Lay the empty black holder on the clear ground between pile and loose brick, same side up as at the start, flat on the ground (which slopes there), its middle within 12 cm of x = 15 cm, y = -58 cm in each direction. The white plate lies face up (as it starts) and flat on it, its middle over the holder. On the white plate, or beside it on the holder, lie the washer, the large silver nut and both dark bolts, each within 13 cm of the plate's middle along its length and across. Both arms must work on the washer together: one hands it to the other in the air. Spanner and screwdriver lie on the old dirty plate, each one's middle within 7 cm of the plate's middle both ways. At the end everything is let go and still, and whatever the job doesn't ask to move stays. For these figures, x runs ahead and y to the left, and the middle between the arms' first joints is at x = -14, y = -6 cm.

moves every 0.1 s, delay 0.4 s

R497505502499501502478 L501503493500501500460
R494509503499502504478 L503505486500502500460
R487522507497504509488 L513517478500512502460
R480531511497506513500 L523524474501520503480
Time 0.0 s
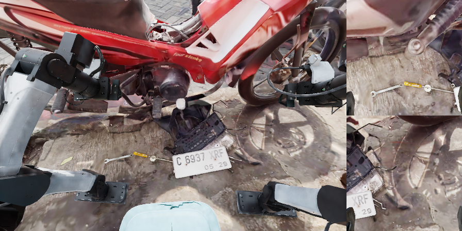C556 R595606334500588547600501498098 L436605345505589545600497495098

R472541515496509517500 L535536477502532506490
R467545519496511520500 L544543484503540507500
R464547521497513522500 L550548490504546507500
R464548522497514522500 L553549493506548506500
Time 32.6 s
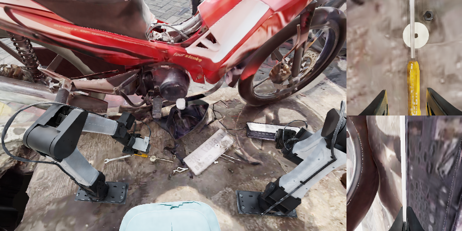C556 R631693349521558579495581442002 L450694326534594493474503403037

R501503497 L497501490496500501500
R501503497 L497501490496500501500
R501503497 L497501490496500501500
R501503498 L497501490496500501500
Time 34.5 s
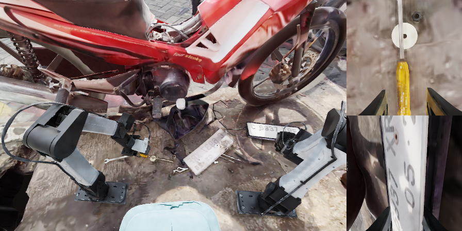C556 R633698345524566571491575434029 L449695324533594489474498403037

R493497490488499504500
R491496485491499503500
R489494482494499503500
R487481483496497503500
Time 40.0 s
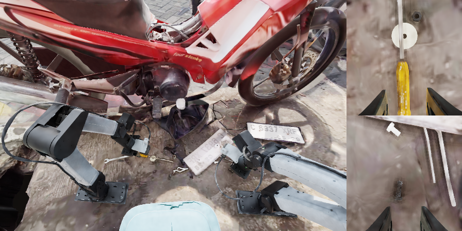C556 R560684301489599512564498577029 L449695324533594489474498403037

hold
hold
hold
hold
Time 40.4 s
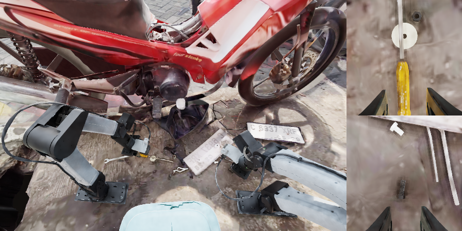C556 R560684300487599511564500577029 L449695324533594489474498403037

R497507502500504499500 L501506501
R493514504500508497500 L502511502
R493520505500509497500 L503516502
R494521509502510497500 L503517503502499500500
R497518511504509498500 L504516504
R496514513506507499500 L503515502
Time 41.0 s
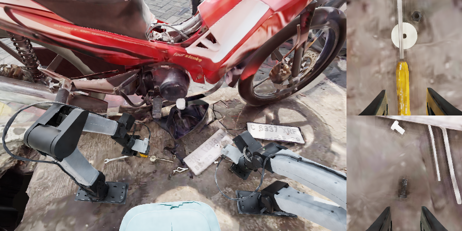C556 R560684300487599510565500576029 L449695324533594489474498403037

R498511512506504499500 L502514499
R499509510505503499500 L501512498
R500507509505501499500 L500509497
R500505508504501499500 L499507497
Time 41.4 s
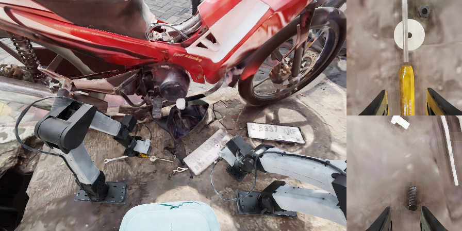C556 R558691298491599506571502571029 L450700325533594489475498403037

R500505507503500499500 L499506496
R500504506503500499500 L499506495
R501504505503500499500 L498505494
R501502505503500499500 L498504494
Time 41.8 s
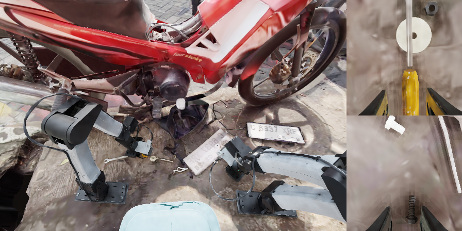C556 R558694299491599508573501568029 L451703325533594490475498403037

R501501505 L498503494
R501501505 L498503493
R501501505 L498503493
R501501505 L497503493
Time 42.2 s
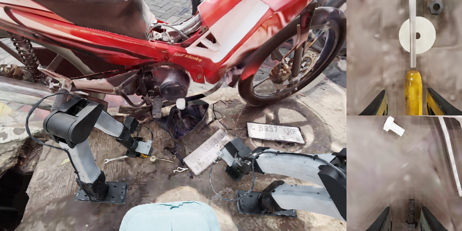C556 R558695299491599509573501568029 L451704325534594491475499403037

R502501505 L497503493
R502501504 L497503493
R502501504 L497503493
R502501503 L497503493
R501501503 L498503495
R501501503 L499502498
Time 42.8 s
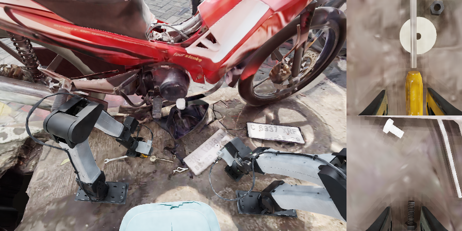C556 R557695300490599510573500568029 L451704326534594491475500403037

R501501503
R501501503
R501501503
R501501502
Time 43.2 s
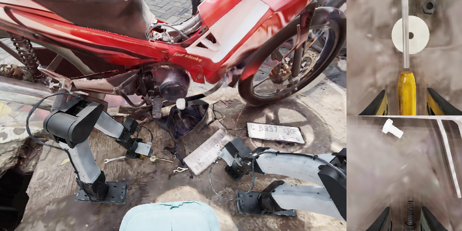C556 R558695300491599510573500568029 L451705324533594490475498403037

hold
hold
hold
hold
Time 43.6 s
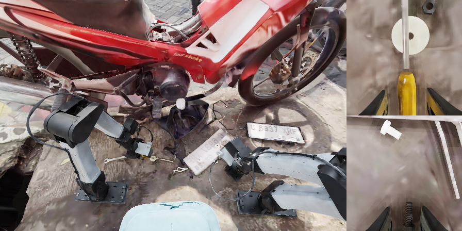C556 R558695300491599511573499568029 L451705324533594490475498403037

R501500500500500499471 L500500500500500500462
R501500500500500499471 L500500500500500500462
R501500500499500499488 L500500499500500500483
R501500500499500499491 L500500500500500500484
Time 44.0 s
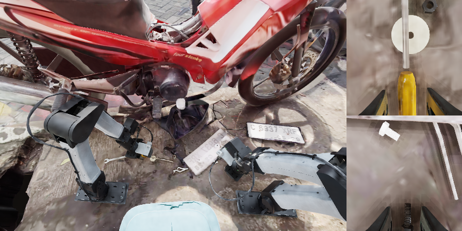C556 R558695301491599511573498568029 L451705324533594490475498403037

R501500500499500499491 L500500500500500500484
R501500500499500500491 L500500500500500500484
hold
hold
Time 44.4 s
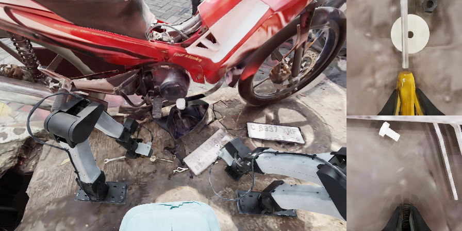C556 R558695301492599512573498568010 L450705324533594490475498403016

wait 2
R500494501 L500492500
R501487502500500499491 L499485501
R508472512501505498491 L507468498504500502490
R515457523502511497491 L514452495508500503490
R534455540503520495491 L535448485512496502490
R552461546500527492491 L547456473513491501490
R569477543496530490491 L557468472506481499490
R574489539493528490491 L560473483501470497490
R576497537491525494491 L568474506495459496490
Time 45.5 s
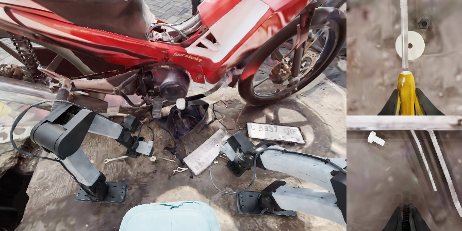C556 R560687306493599514579497561010 L455695323532595496472505404016

R576500539492523497491 L579472522492453495490
R575502542495519501491 L582478526489453494490
R572504544498516503491 L576484521488455495490
R567505542501512503491 L566492512487460496490
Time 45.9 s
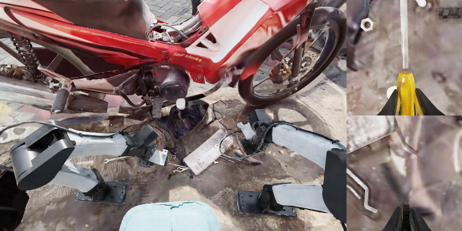C556 R582681322506599511595491528010 L473686311530595504479510403016

R562505540503509503491 L562496507487464496490
R556506535505507503491 L556501502489468496490
R553506531507505503491 L552504500490472496490
R549509525507504502491 L545509498492477496490
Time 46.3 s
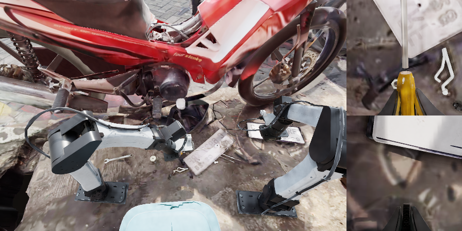C556 R609684335508600503600492502010 L499681317531595507519501402016

R546511523508504501491 L540512499494480496490
R541514521508503500491 L532514500496485496490
R537516519508502499491 L528514501498488495490
R530518515507501499491 L524511504500491495490
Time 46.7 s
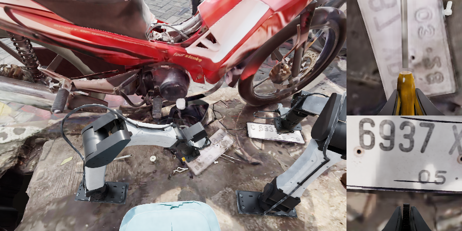C556 R629687345508600505599493490010 L517684315531595504545489412016

R525519512507500499491 L522508506502494494490
R518517510506499499491 L521503508503496494490
R514515510506499499491 L519499508504497494490
R509511509505499499491 L516496508503498494490
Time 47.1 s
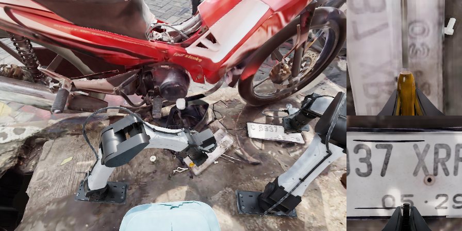C556 R642694348508599508598493484010 L524693312529596501557484420016

R506508508504499500491 L513496508503499495490
R503505506503499500491 L512495508503499496490
R502503504503499501491 L511495507503499496490
R502502504 L511495507503499496490
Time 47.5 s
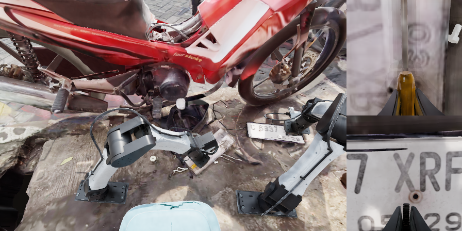C556 R647700349509599511598493483010 L526696312530595502560483422016

R501502503 L511495507503500496490
R500502502 L510495507503500496490
R500502502 L510495507503500497490
R500502502 L510495507503500497490
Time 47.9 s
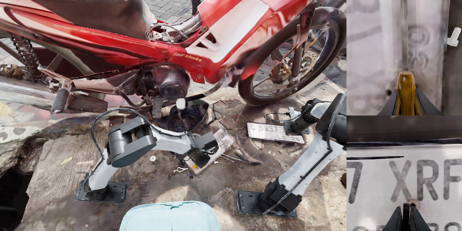C556 R648701350510599513598492483010 L527696312531595502560482422016

R500502502 L510495507503500497490
R500502502 L510495507503500497490
R500502502 L510495507503500497490
R500501502 L509495506503500497490
L507495505502500497490
R500499502 L505496504
L503497503
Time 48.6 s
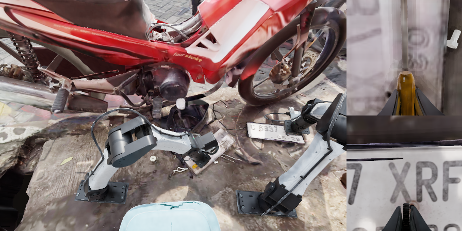C556 R648701350510599513598492483010 L527696313531595503560482422016

L503497502
L503497502
L502497502
L502497502
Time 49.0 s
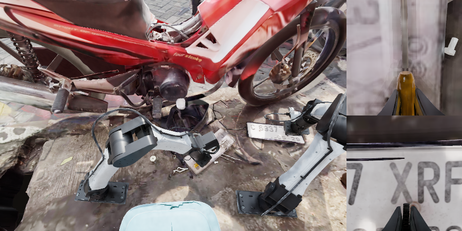C556 R648702350509599514598494483010 L528696313533594504560482422016

L502497502
L502497502
L502497502
L502497502
L502497502
L501497502
L501497501
R501500500500500500521 L501497501501500499523
R501500501500500500521 L501498501501500499523
R501500500500500500516 L501498502501500500519
R501500501 L499498501
R501500501 L499498501
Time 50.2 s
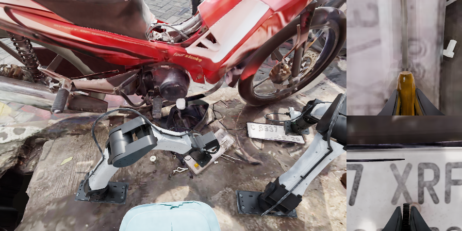C556 R648702350509599514598494483011 L529696313533594504560482422017

R501500501
hold
hold
R494488499499498501500 L493486500499499501500
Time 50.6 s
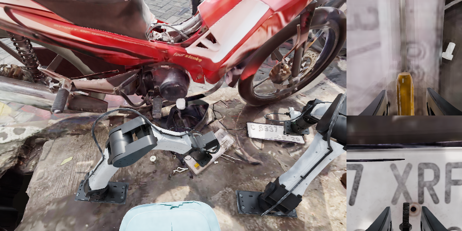C556 R648702350509599514598494483029 L529695314534594505560482422037

R488476498498496502500 L487474500499497501500
R461465494494487505500 L462462500496488504500
R439454490490479507500 L440451499494480505500
R417452487488469509500 L416460499491470508500
R405460480485465511500 L405475500490464510500
R402473466482462512500 L399494496489460512500
R404480458480461511500 L398504493489457513500
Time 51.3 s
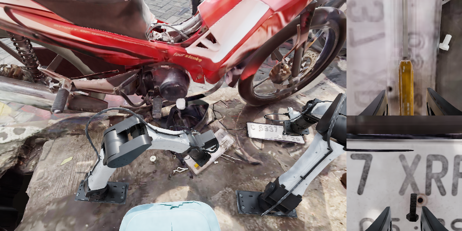C556 R643699349505599511599496489029 L525690313532595505563482424037

R406480454480458509500 L400507492490453511500
R410477455482455508500 L403506493491450509500
R415476455484453505500 L409507496493447506500
R420477453485452503500 L416508499494446505500
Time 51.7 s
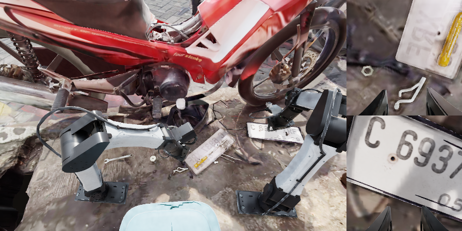C556 R616688348496600500597504526029 L498680314523597506585483451037

R426479453487451501500 L425509502494446504500
R432480453488450499500 L432510503494446504500
R439481454491450497500 L439509504495446503500
R443482454493450496500 L443509503494446502500
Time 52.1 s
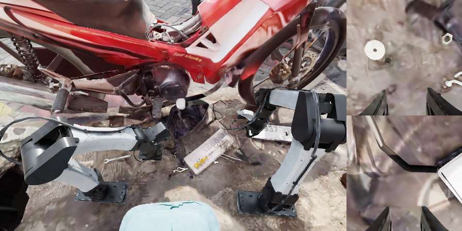C556 R585685340494598482573517566029 L469682314512599507599488499037

R446483455495450496500 L446508502494447501500
R448484455496450496500 L447508501494447500500
R446485455497450498500 L451509498494449500500
R444485457498450500500 L455510497494450499500
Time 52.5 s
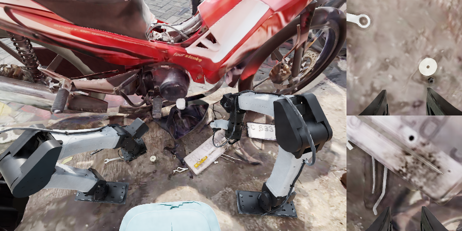C556 R559682329506596474528524593029 L449684318507599508585490552037

R440487455496451504500 L461513495494454498500
R439492452494452505500 L464516493494458497500
R439498453487458508500 L471519489494464497500
R439503454481463511500 L476521489495468497500
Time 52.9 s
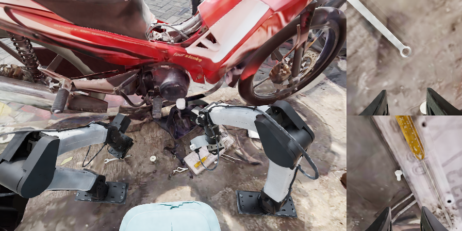C556 R536680316519596479474525593029 L433686323503600508544492589037

R442506466475473515500 L483524489496474497500
R447508475472480517500 L487526489496479497500
R457511485472487518500 L494523489497486497500
R465514491473492518500 L499518491498491497500
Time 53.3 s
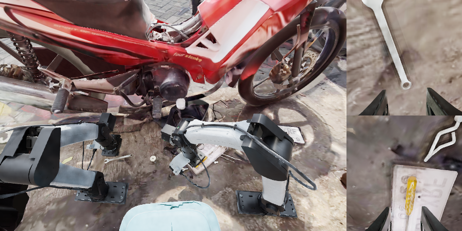C556 R511678303517598486430522568029 L420690325501600507503493600037

R477516494478496514500 L502511491499495497500
R482518495483499512500 L502506490498497498500
R489515491488499508500 L502504488497497498500
R493511490492499505500 L502504486496497498500
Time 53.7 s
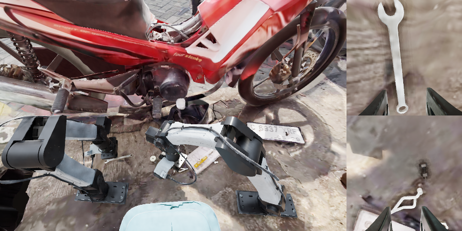C556 R493682298505595470415520548029 L416696325501600504484496599037

R497505490495499503500 L502504485496497498500
R500501491496500501500 L502504485495498498500
R503500491496500499500 L502504484495498498500
R506500490496500498500 L502504484495498498500
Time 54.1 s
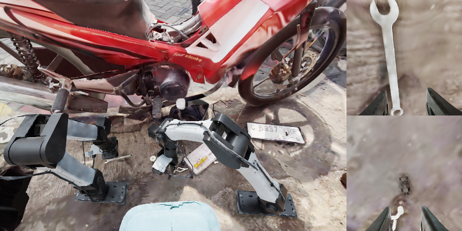C556 R487690299493589454412516544029 L416698326501600507482493598037

R507500490496500497500 L502504484495498498500
R507500490496500497500 L502504484495498498500
R507500490496500497500 L502504484495498498500
R507500490496500497500 L502504484495498498500
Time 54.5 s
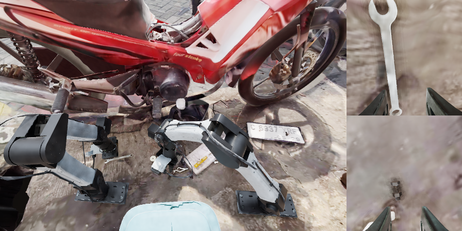C556 R485690300490588454411513544029 L416698326501600508482492598037

R507500490496500497500 L502503486495498498500
R508500490496500497500 L502502490496499499500
R507500490496500497500 L501501493
R507500491496500497500 L501501495
R507500491496499497500 L501501495
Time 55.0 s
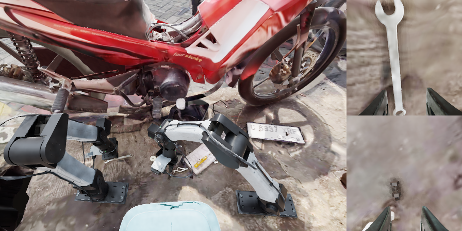C556 R485690300489588454411512544029 L416698325502600506481494598037

R507500491496499497500 L501501495
R507500492497499497500 L501501495
R507500492497500497500 L501501495
R507500492497500497500 L501501495
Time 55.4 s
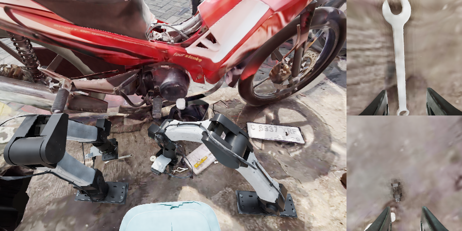C556 R485690299489588453411513544029 L416698324502600505480495598037

R507500492497500497500 L501500496
R507500492497500497500 L500500498
R507500492497500497500
R506500493497500497500
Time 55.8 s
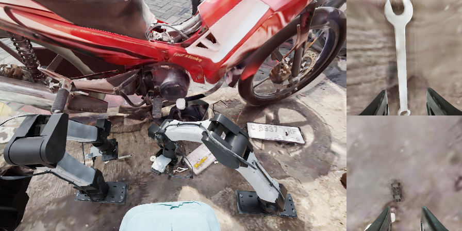C556 R485690299489587453411513544029 L416699323502600504480496598037

R505499494498500497500
R504499495
R503499496
R503499497
